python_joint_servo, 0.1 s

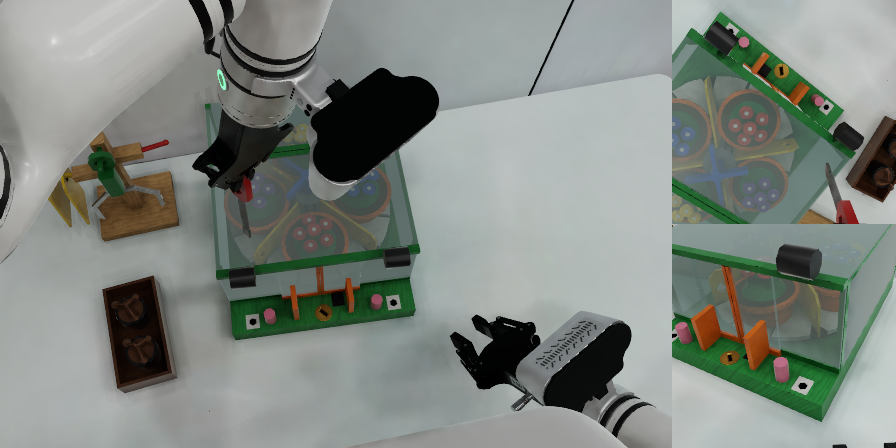R joints -6 85 -158 -107 -44 30 82, 270 -158 58, 66 34 -67, 45 -89 0, 26. L joints -104 -96 135 41 -82 -100 93, 403 66 275, 12 22 -97, -55 83 12, 7. Camera 103 35 782, 42 -8 -90, -19 -98 0
right.servo_j([-0.107, 1.480, -2.755, -1.859, -0.772, 0.527, 1.423])
right.gripper.move(0.026)
left.servo_j([-1.814, -1.673, 2.359, 0.710, -1.437, -1.754, 1.624])
left.gripper.move(0.007)

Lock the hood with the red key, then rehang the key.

right.servo_j([-0.110, 1.481, -2.750, -1.858, -0.769, 0.522, 1.416])
right.gripper.move(0.025)
left.servo_j([-1.812, -1.693, 2.359, 0.795, -1.433, -1.762, 1.506])
left.gripper.move(0.000)
